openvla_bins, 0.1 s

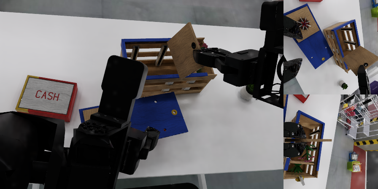R 141 -104 604, -49 -35 80, 87 -25 43, 7. L -11 65 503, 22 -7 97, 94 28 -19, 45. Camera 735, 17 -44 -88

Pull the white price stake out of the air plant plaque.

126 121 130 121 137 132 0 121 131 137 120 113 115 131
